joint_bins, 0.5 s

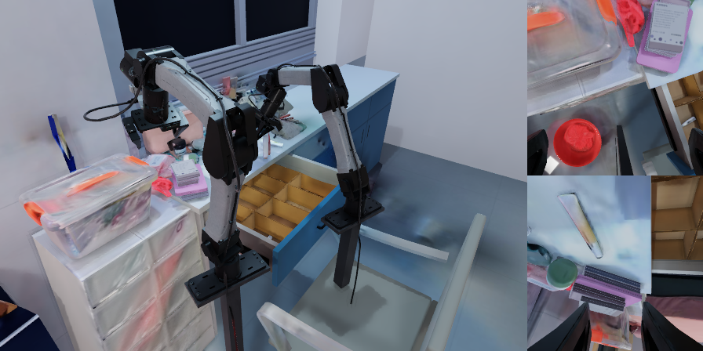R joints 1 120 108 -70 -33 84, 432 -127 148, 10 54 -83, -97 -11 -19, 39. L joints 14 77 97 -84 7 11, 271 276 308, 45 -1 -89, 1 -100 2, 98. Camera -552 489 702, 70 -47 -54, -56 -83 0

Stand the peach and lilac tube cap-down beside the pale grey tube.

162 170 177 119 165 129 114 128 128 128 128 128 128 255
